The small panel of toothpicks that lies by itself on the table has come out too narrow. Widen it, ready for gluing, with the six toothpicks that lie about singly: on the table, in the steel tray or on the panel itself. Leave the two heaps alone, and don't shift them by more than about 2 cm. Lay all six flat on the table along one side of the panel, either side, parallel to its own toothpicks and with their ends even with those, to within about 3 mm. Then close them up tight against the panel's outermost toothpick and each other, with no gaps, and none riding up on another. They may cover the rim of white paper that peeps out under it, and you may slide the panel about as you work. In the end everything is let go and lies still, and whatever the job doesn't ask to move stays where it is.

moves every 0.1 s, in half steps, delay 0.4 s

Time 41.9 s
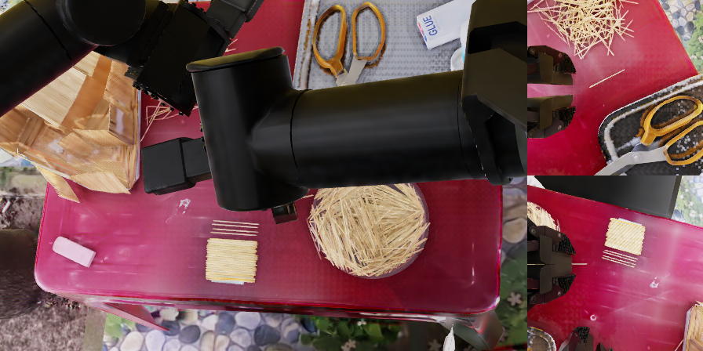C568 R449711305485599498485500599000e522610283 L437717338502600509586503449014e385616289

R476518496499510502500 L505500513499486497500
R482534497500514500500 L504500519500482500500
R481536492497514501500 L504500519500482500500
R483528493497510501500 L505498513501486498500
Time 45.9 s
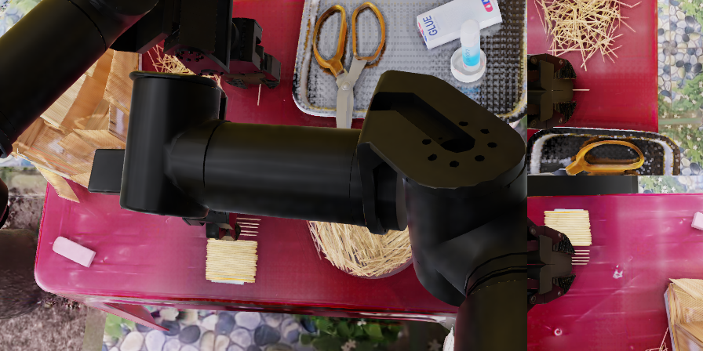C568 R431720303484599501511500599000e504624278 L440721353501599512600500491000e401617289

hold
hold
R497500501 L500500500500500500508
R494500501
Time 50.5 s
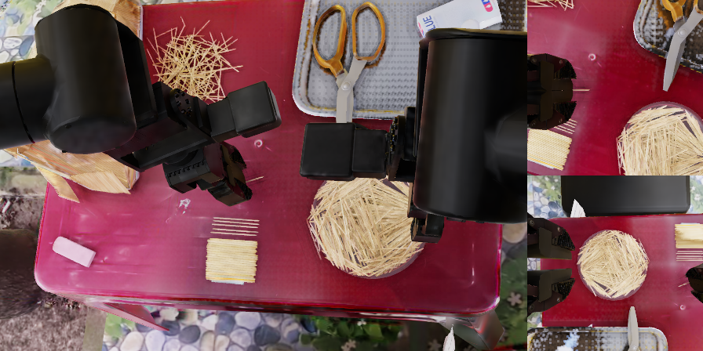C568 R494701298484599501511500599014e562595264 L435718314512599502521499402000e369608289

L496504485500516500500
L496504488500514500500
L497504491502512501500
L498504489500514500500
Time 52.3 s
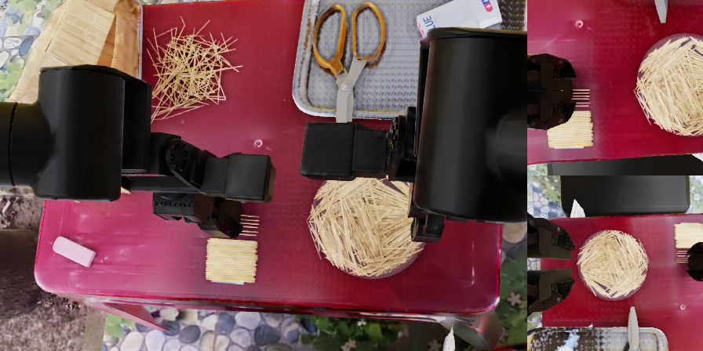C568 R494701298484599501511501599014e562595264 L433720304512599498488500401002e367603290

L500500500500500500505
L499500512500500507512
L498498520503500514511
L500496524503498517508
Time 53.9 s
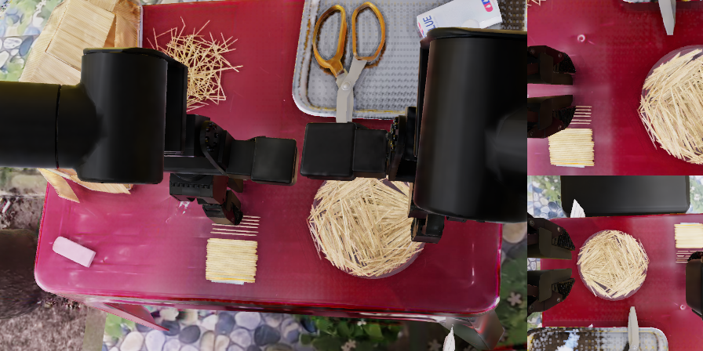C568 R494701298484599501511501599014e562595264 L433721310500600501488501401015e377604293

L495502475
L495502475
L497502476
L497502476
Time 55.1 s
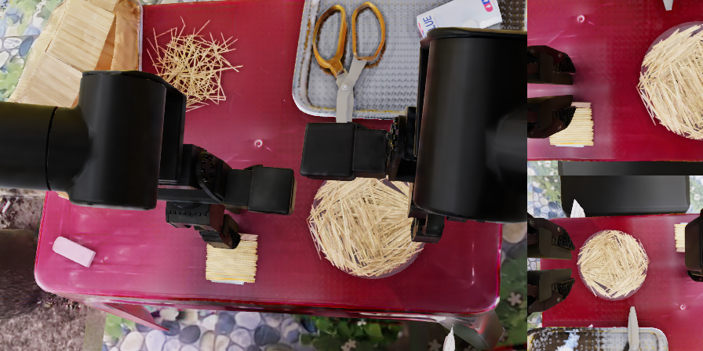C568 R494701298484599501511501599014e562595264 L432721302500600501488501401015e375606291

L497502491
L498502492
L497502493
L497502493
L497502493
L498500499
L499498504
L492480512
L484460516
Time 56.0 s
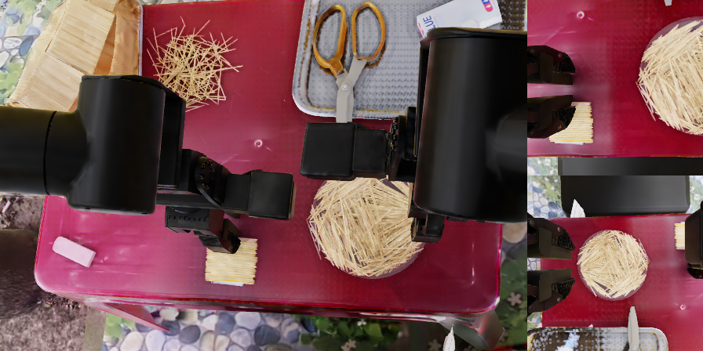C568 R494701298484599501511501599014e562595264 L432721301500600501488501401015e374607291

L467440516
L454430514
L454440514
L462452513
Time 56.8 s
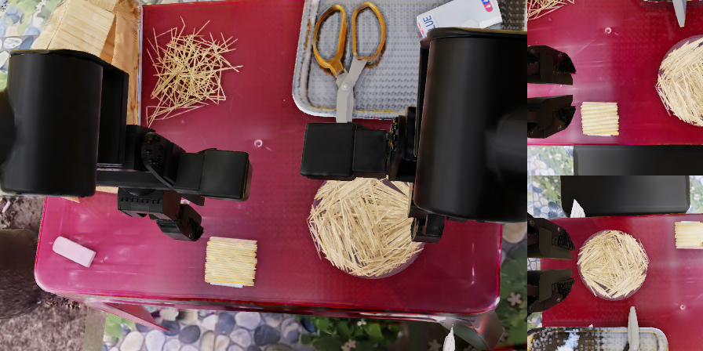C568 R494701298484599501511501599014e562595264 L422708303500600500488500401015e364597290

L499498504
L499498504
hold
hold
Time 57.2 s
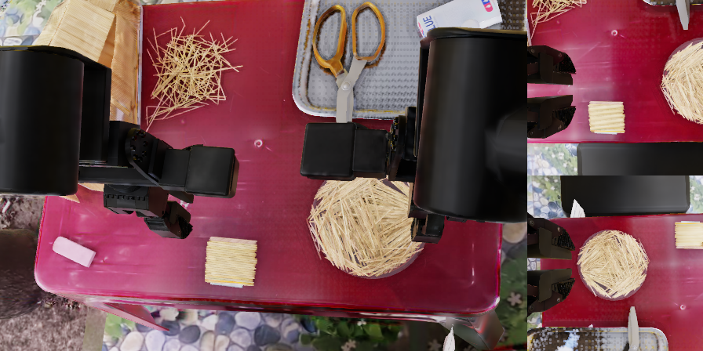C568 R494701298484599501511501599014e562595264 L421706303500600500488500401015e362594289

hold
hold
hold
hold
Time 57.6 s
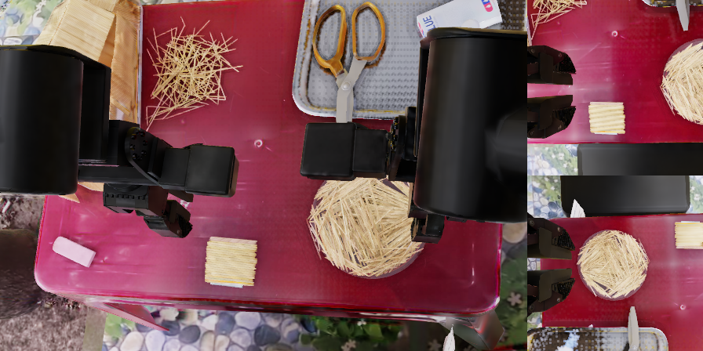C568 R494701298484599501511501599014e562595264 L421705304500600500488500401015e362594289

hold
hold
hold
hold
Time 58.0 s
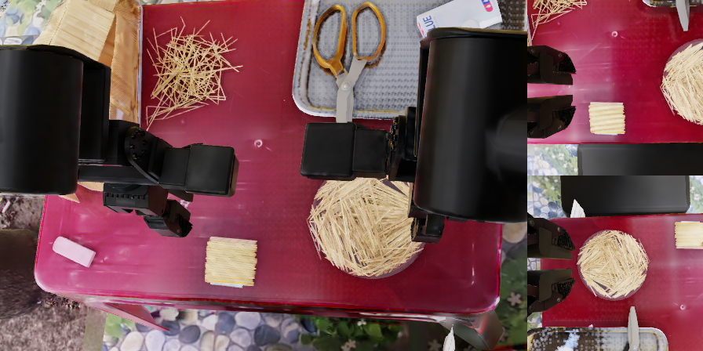C568 R494701298484599501511501599014e562595264 L421705304500600500488500401015e362594289

hold
hold
hold
hold
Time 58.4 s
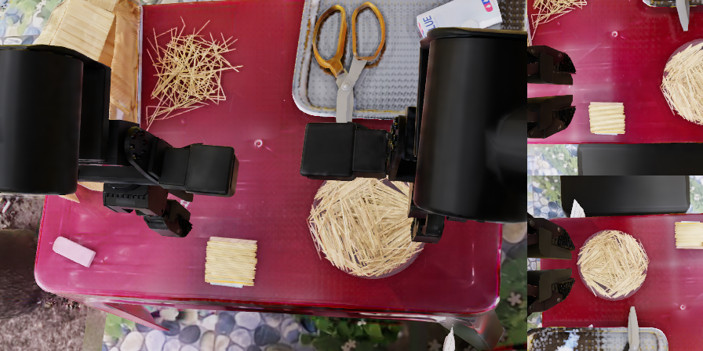C568 R494701298484599501511501599014e562595264 L421705304500600500488500401015e362594289

done
